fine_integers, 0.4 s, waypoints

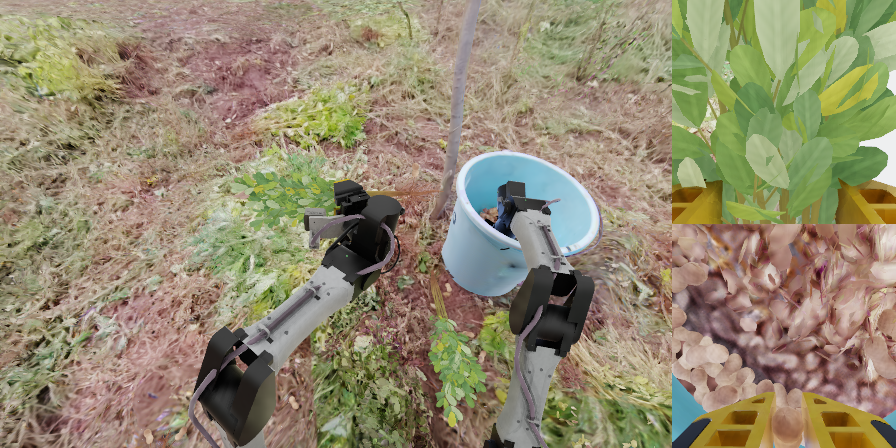R 502 -355 135, 33 -6 -94, -62 -77 -17, 12. L 447 63 385, 92 37 -7, 8 -1 100, 48. Camera -106 78 876, 69 -1 -72, -2 -100 0
50172,-35509,13516,-28538,10483,-5171,1193,44728,6296,38531,10802,15395,14646,4805

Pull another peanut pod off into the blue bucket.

50094,-35800,11385,-28801,10696,-4388,836,44727,6296,38550,10797,15394,14645,1155
